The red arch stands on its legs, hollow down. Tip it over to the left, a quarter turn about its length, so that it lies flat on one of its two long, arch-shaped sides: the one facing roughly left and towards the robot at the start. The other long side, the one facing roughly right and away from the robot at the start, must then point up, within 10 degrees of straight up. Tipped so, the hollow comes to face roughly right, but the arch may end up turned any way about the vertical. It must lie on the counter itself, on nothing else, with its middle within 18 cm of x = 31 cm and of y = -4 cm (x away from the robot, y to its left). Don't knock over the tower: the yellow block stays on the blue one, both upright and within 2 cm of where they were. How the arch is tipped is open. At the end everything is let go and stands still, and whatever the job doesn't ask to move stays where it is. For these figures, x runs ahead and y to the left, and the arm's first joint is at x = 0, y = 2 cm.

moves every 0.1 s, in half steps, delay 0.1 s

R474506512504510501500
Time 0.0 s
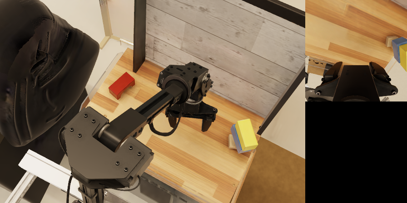C566 R516696320501598480401504513051

R446512524506518499500
R430514534510522500500
R446512524506510501500
R453510531506510499500
R447514543509520497500
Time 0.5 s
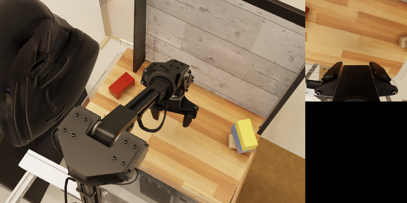C566 R506698326499599486405503530051

R438518551508520499500
R440522552506518499500
R441526554506520499500
R443524556506520499500
R447524557506520499500
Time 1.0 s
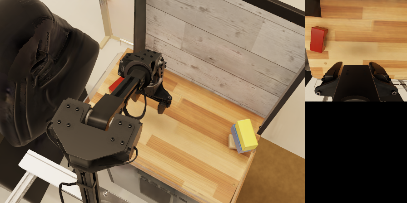C566 R493703338498600493414502550051

R451528559506520499500
R454528554506518501500
R466520535504510501500
R474518526502508498500
R476518527504510499500
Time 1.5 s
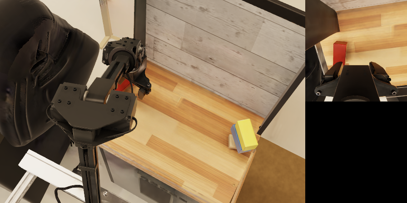C566 R485707349498600497422500563051

R478520527504508499500
R481518521502506498500
R483514520502504498500
R485512516502504498500
R486512514500504498500
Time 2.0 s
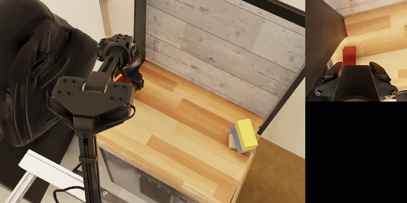C566 R482710354499600500427499568051

R488510514500504498500
R488512512502504498500
R488510510
R491508507
R493504505
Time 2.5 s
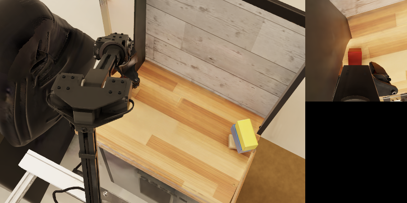C566 R480712356499600501429498570051

R495502503
R495504503
R495504503
R495502503
R498502502
hold
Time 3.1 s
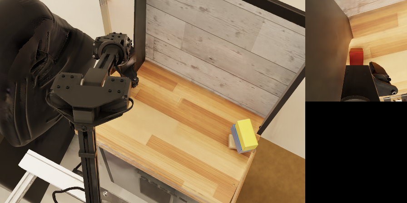C566 R480712356499600501429498570051

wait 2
R500510498498498498500
R499518496498494498500
R499520494496494497500
R501516492496494497500
R501516492498492498500
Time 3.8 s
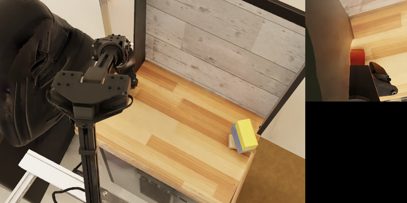C566 R479715356500600501428500569051

R501516490498492498500
R501516492496494499500
R501512490496496499500
R501508492
R501502494
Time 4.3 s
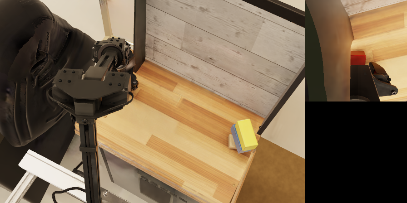C566 R479717356500600501427500569051

R501502494
R501502494
R501502494
R501502496
hold
hold
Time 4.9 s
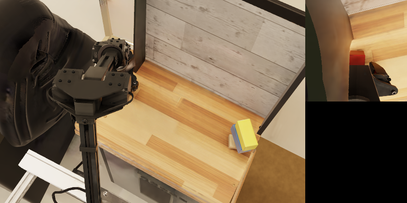C566 R479718356501600500427500568051

hold
hold
R500500500500500500469
R500500500500500500469
R500498500500500500482
R502500498500500500491
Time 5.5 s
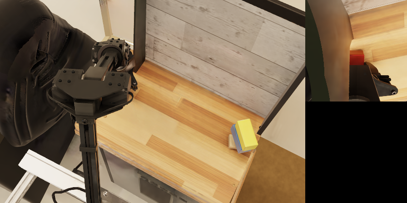C566 R479718356501600500427500568030

R500500500500500500491
R500500500500500500491
R506480499490502488490
R510462498480506475490
R518460489478506470490
R524464485482502471490
R538474465480504473490
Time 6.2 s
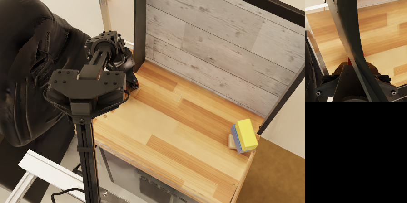C566 R483713350519596481428527564030

R545482456480506475490
R533488467486506484490
R536494461485506482490
R548496453480504475490
R534498465484504483490
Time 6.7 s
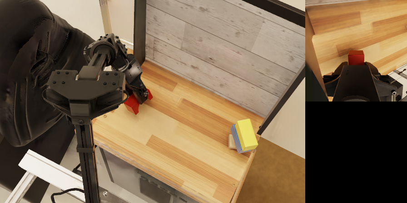C566 R492711341538586466434551556030

R531502470486506484490
R538504465485506480490
R533504467487506482490
R527510470484506483490
R524510475484504483490
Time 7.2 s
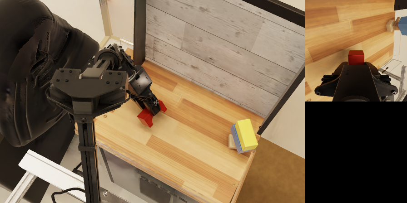C566 R498712335549576457443565550030

R522512477486504484490
R517510482490506486490
R512506488495506491490
R507508495495504491490
R506510499494502487490
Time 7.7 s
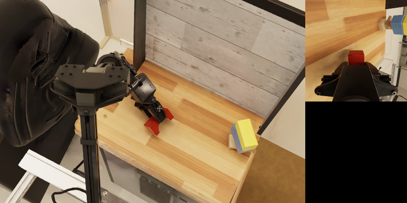C566 R501714331556567451450574544031

R504514499490502486490
R504514503490502486490
R503512507496502487490
R503508505499502492490
R499502504
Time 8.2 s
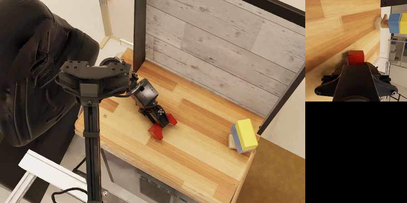C566 R503717329560557444457582538031

R499500504
hold
hold
R499502504
hold
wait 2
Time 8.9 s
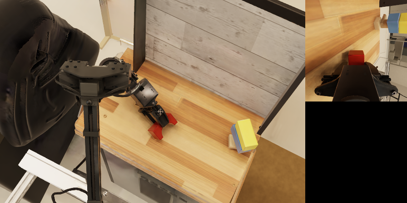C566 R503717330561557444458582538031

R500504502
R499510504502500502490
R499508504
R500506502
R500506502
R500506500
R500506500
R500506502
R500506502
R500506502
R500504502
hold
R500504500
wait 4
R500506498
R500510500
R500508500
R500506500
R500508500
R500508500
R500506500
R500506500
R500506500
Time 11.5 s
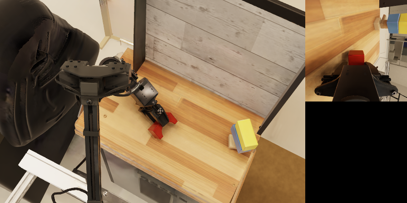C566 R503717330561557444459583538030

R498506498
R500506500
R500508500
R500506500
R498508500
R500508500
R492502501498500500514
R484500502496502501510
R476490511496502501505
R469484518
R466466521
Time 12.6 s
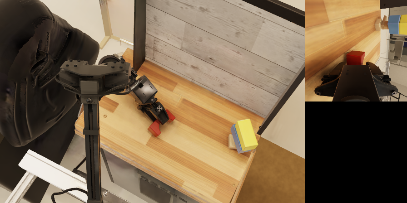C566 R501718333560557445458582540039

R469448518498500500500
R476430515
R480416511
R487436506
R492464499
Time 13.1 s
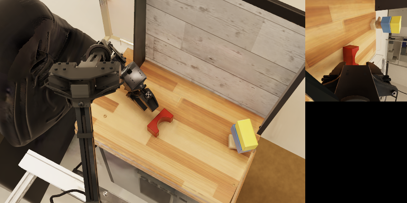C566 R497708337561557445458582539038

R495480493
R495482493
R495482493
R495482493
R497486495
R496492497
